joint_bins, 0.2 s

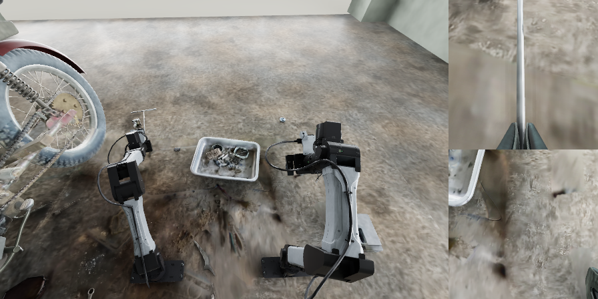R joints -12 77 98 -84 -5 -12, 276 -294 310, 46 0 -89, 3 -100 1, 98. L joints 17 144 108 0 3 3, 634 440 44, 79 18 -59, 22 -97 -1, 7. Camera -101 -7 892, 62 -2 -78, -3 -100 -1

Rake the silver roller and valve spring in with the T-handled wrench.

128 128 128 128 128 128 255 128 127 127 118 128 128 0
